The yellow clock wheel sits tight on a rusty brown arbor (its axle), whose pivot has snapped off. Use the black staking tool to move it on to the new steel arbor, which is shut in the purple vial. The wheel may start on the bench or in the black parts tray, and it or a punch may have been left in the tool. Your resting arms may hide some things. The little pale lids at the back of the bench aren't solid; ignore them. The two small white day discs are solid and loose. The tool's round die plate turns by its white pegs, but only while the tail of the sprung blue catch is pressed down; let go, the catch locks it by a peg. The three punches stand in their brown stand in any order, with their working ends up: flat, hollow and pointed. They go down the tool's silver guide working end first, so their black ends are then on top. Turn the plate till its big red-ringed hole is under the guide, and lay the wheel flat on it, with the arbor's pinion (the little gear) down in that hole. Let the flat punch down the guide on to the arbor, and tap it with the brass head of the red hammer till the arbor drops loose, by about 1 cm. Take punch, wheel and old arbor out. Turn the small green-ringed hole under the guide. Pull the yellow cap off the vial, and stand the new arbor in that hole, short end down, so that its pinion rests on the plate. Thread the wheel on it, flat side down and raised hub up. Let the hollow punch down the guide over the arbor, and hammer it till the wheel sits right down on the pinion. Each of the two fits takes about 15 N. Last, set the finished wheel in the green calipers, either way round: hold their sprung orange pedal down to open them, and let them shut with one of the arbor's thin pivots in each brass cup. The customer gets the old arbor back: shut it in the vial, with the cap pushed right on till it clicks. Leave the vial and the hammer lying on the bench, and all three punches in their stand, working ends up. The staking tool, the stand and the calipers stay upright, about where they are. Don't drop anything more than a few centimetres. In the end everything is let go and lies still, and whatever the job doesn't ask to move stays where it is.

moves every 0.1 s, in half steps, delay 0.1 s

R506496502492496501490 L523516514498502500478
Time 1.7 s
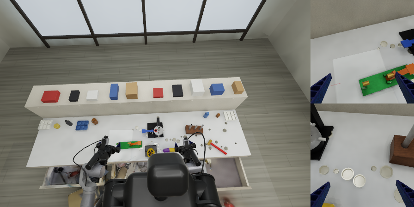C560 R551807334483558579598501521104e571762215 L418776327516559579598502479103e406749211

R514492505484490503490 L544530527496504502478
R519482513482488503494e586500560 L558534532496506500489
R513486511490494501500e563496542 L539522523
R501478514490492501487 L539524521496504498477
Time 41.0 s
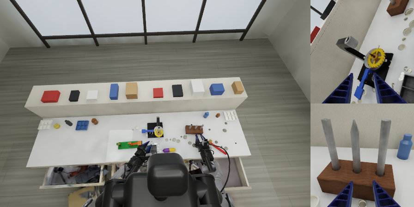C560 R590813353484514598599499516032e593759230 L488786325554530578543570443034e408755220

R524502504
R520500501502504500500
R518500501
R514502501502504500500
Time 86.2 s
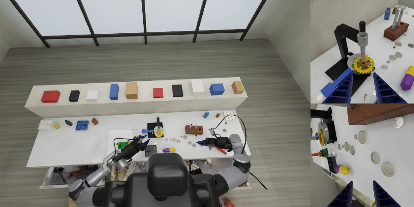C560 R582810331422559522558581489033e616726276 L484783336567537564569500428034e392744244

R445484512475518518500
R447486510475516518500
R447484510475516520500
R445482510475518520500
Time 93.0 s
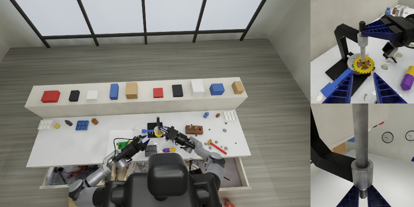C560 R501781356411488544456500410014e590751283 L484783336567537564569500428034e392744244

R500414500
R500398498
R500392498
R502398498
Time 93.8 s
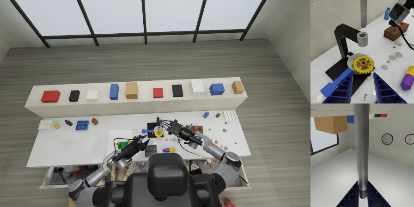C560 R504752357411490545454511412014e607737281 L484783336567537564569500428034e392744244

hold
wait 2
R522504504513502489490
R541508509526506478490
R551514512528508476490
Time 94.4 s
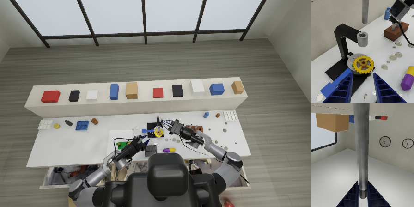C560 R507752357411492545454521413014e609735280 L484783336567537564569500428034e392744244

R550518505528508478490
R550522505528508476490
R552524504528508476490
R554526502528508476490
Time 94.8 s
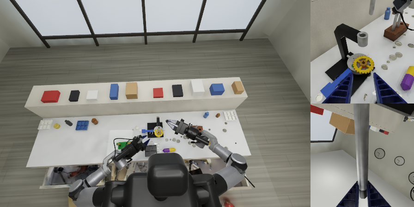C560 R518756359413498549456547423014e613731277 L484783336567537564569500428034e392744244

R554530502526508476490
R554528500526508476490
R554530500528508476490
R552532500526508476490
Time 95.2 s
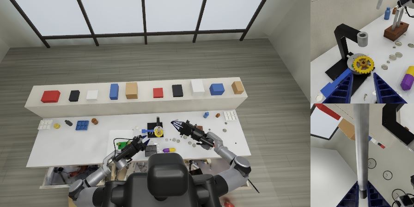C560 R528762359416503553463570438014e616730272 L484783336567537564569500428034e392744244

R552532500526508474490
R552532498526508474490
R552532496526508474490
R552534496524506474490
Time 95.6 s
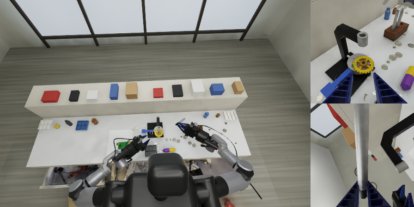C560 R539769358420508559476587456014e618729267 L484783336567537564569500428034e392744244

R552534498524506474490
R552534498524508474490
R552534496524508474490
R550536497524508472490
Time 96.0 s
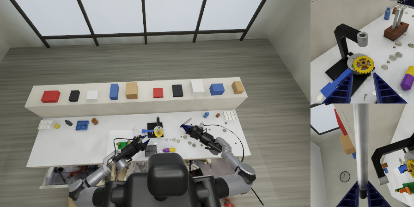C560 R549775358424512564493597475014e619730263 L484783336567537564569500428034e392744244

R548534497524508472490
R548534497522508473490
R550534497520508471490
R548534497520508471490
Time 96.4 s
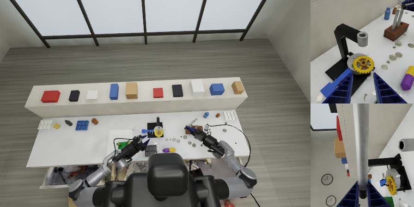C560 R559782357431515570514599493014e619732258 L484783336567537564569500428034e392744244

R546534499522506471490
R546534499522508469490
R546530499520508469490
R544532499518508471490
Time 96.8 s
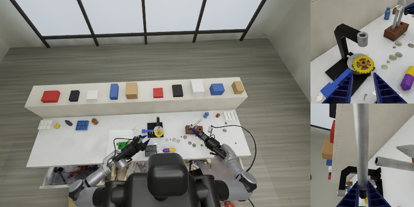C560 R569789357438518576536593508014e618734253 L484783336567537564569500428034e392744244

R544532501520508471490
R544532499520510469490
R544530501518510469490
R540526501516510469490
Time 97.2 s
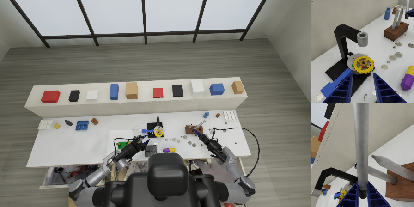C560 R577796357446519582557580519014e616738248 L484783336567537564569500428034e392744244

R540526503516510469490
R536524504516510469490
R538524507516510469490
R536522506516510469490
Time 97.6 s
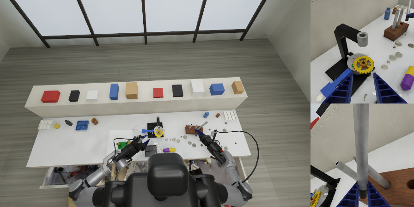C560 R585801358456519588576560525014e613743244 L484783336567537564569500428034e392744244

R536522506516512467490
R532518508514514469490
R529516512512514469490
R523510516514514469490
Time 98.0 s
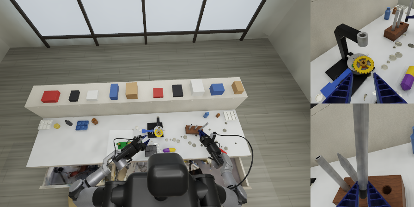C560 R591805360468518593590536524014e607750240 L484783336567537564569500428034e392744244

R521506515514514469490
R513504509507510482490
R511500511505510486490
R511500513507510480490
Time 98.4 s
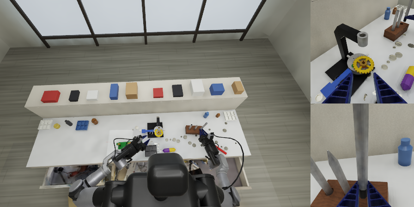C560 R595806362479516597597517518014e600756238 L484783336567537564569500428034e392744244

R507498515507510482490
R505496510505506490490
R502500506504504494490
R502506506502504494490
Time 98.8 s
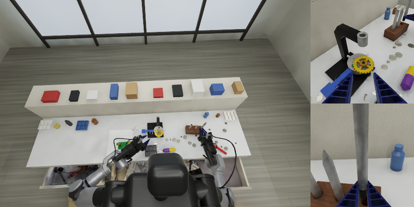C560 R596807364486514598599505513014e594760238 L484783336567537564569500428034e392744244

R501508508502504494490
R503508508503506492490
R502506506502504496490
R502502504
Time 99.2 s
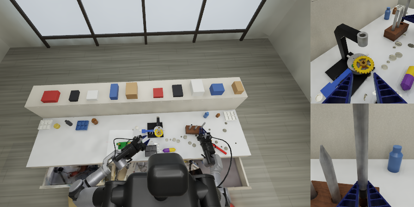C560 R596808366490513599599500511014e591762239 L484783336567537564569500428034e392744244

hold
hold
hold
R500508498
R498518496
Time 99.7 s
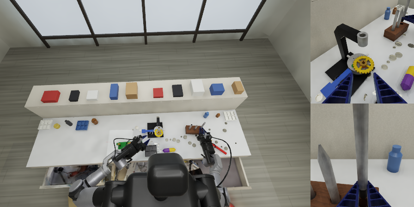C560 R596809366490512599599500510014e590762240 L484783336567537564569500428034e392744244

R500524498
R500520500
R500512500
R500512500
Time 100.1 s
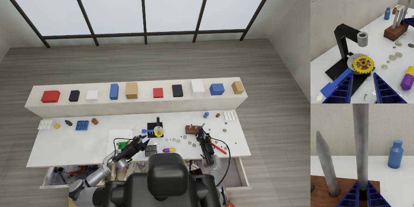C560 R596812365490512599599500510014e588764241 L484783336567537564569500428034e392744244

R500514500
R500516500
R500512500
R500512500
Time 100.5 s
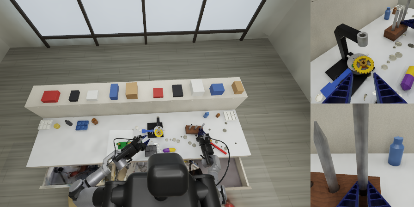C560 R596815365490512599599500510014e587764243 L484783336567537564569500428034e392744244

R500512500
R500506500
hold
hold
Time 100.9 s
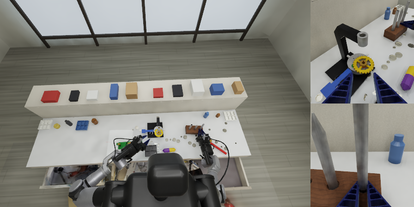C560 R596816365490512599599500510014e586765244 L484783336567537564569500428034e392744244

hold
R500500500500500500514
R500500500500500500511
R500500500500500500508
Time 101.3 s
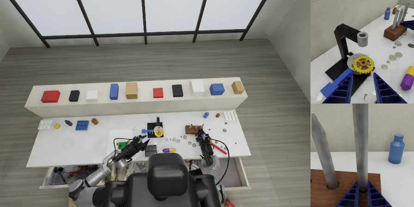C560 R596816365490512599599500510019e586765244 L484783336567537564569500428034e392744244

hold
hold
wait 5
R502490472
R504480444
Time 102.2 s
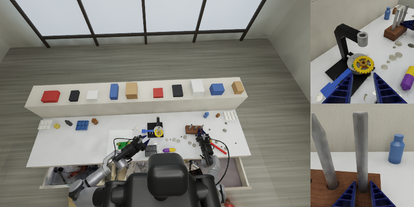C560 R596816365490512599599500510023e586764242 L484783336567537564569500428034e392744244

R508484436
R477488458498498500512
R448494474496496498512
R435496479494494498507
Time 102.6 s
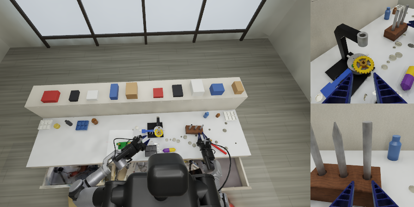C560 R593813355489513599599499511031e587763231 L484783336567537564569500428034e392744244

R435496483494494498514
R431498487494492498513
R428500491494492500507
R428500491494492498513
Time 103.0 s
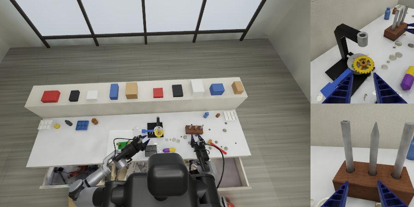C560 R579812353485517597599498516047e585762226 L484783336567537564569500428034e392744244

R426498491494490498512
R426498491492490499507
R428500491492490497513
R426498491492488497512
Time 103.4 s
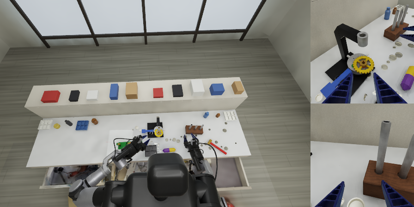C560 R564811351479522595597497522062e585761225 L484783336567537564569500428034e392744244

R428498491492488497506
R428496493494488500513
R426496493494488500512
R428498493492488497506
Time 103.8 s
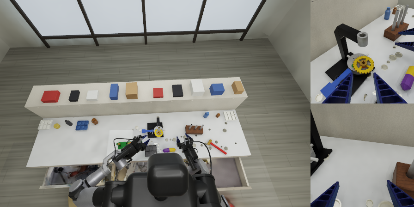C560 R550811350471527592595497530078e587761227 L484783336567537564569500428034e392744244

R426496495492486497511
R424496495492486499511
R426496493492486499506
R426496491492486497500
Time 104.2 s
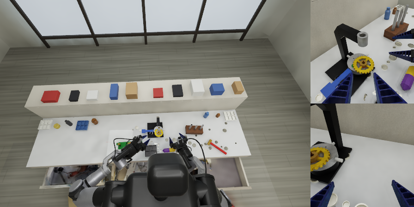C560 R535811348464533587592498539091e590761232 L484783336567537564569500428034e392744244

R428496493494486498500
R432496493494486500500
R458498495494490500500
R466498496496492500500
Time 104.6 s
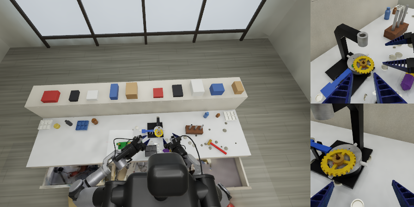C560 R521810347456537582588499548091e591762240 L484783336567537564569500428034e392744244

R466500496496492500500e493506516
R466500494496494500500e491506513
R474498496496496500500
R476498496
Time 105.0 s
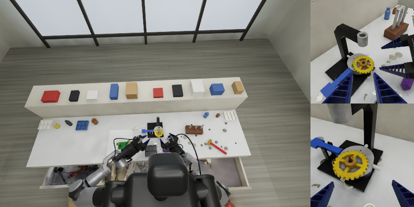C560 R515810347452540578585500552091e590763244 L484783336567537564569500428034e392744244

R484500499498496500500
R486502497
R490502497498498498500
R488504497498498500500
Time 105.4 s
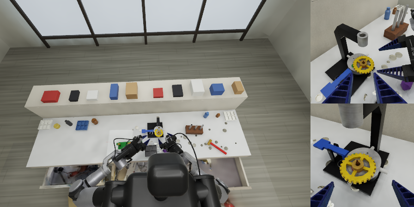C560 R511810346451541577584500554091e590763246 L484783336567537564569500428034e392744244

R486500497498496500500
R488502495
R494500498
hold
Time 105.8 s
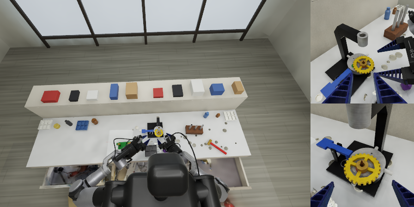C560 R509810346450542576583500555091e590763248 L484783336567537564569500428034e392744244

hold
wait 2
R489510517
R480516531
R484512525
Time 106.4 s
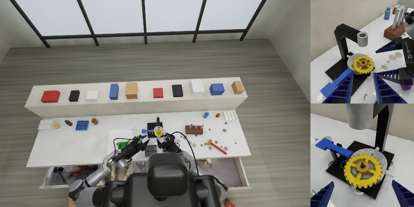C560 R507811348450542576583500555091e589764250 L484783336567537564569500428034e392744244

R487512519
R487512519
R489510517
R491508515
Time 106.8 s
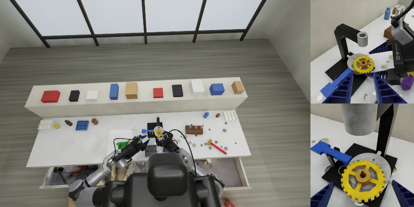C560 R504813353450542576583500555091e585765254 L484783336567537564569500428034e392744244

R493506512
R493506510
R493508508
R493506508
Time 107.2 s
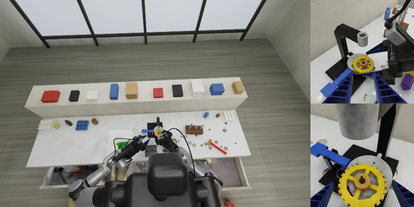C560 R503814355450542576583500555091e583765256 L484783336567537564569500428034e392744244

R495506508
R495504508
R498502504
hold
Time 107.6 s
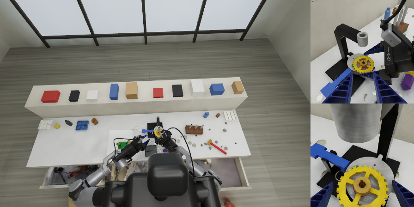C560 R502815357450542576583500555091e582766258 L484783336567537564569500428034e392744244

hold
hold
R500502498500500500460
R500502498500500500460
R500502500500500500460
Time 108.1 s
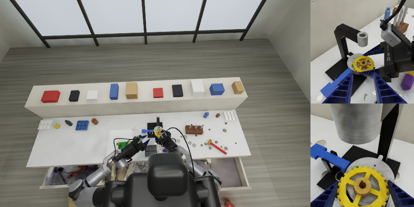C560 R502815357450542576583500555077e582766258 L484783336567537564569500428034e392744244

R500502500500500500460
R500502498498500500460
R502502498498500500460
hold
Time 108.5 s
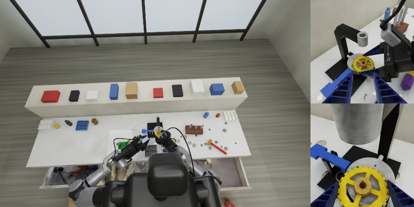C560 R502815357449542576583500556075e582766258 L484783336567537564569500428034e392744244

hold
hold
hold
R500482500
R500464500
